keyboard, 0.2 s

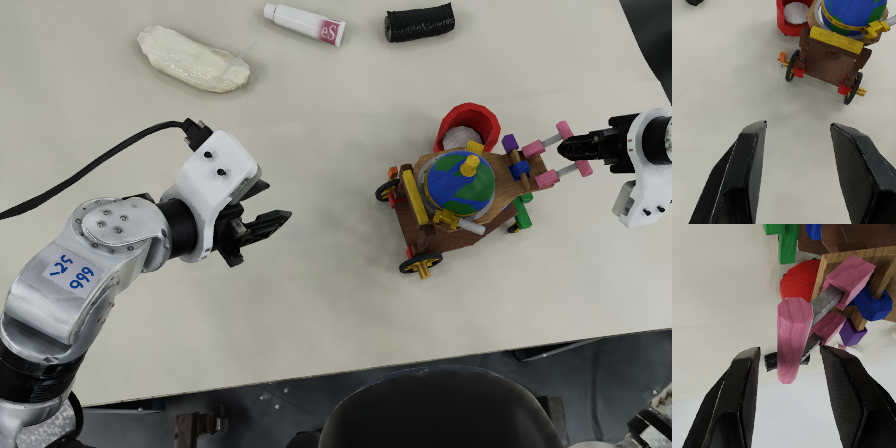R 295 515 311, -31 85 43, -94 -22 -26, 33. L -64 449 205, 63 59 50, 62 0 -78, 36. Camera 686, 0 93 37, 100 0 0

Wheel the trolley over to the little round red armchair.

R> d6 r16 s8
